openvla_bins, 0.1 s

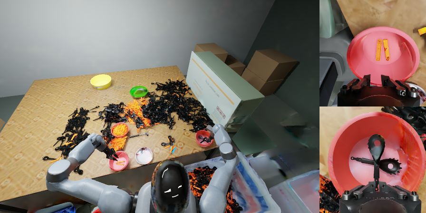R 507 376 1419, -4 59 80, 70 -56 44, 8. L -374 466 1183, 44 71 55, 11 -65 76, 23. Camera 1310, 3 -70 -71

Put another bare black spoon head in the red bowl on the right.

128 128 128 128 128 128 58 128 128 128 128 128 128 60
